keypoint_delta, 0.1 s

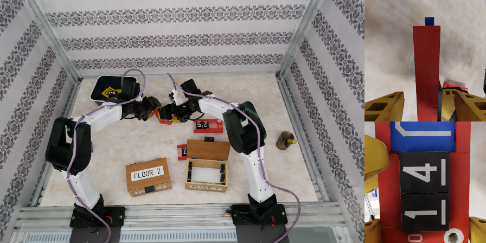R -97 810 560, -80 60 -2, 56 75 36, 70. L -146 787 597, 50 73 46, 67 -67 33, 44. Camera 893, -2 83 56, 100 3 0

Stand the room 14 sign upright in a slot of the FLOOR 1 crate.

R501501501507511508497493499 L499499498500500500500500500
